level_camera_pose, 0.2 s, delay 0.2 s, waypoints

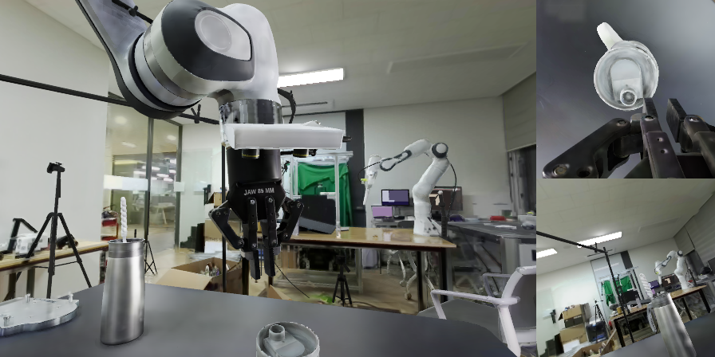R -8 90 363, 8 100 3, -92 9 -38, 17. Camera 333, 0 -8 100, 100 0 0
R498523341508600503408509462017

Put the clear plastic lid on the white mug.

R497521340508600504409509460017
